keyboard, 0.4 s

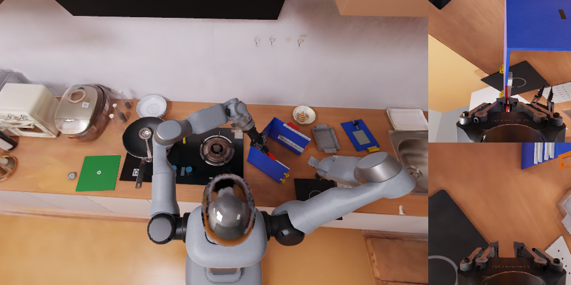R 561 1204 483, 26 91 32, 57 -41 71, 24. L 254 1049 520, 59 64 -49, 64 0 77, 6. Camera 1257, -2 87 49, 100 2 0

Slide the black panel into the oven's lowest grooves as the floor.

R> a5 f2 s12 i3 q1 l1 L> x6
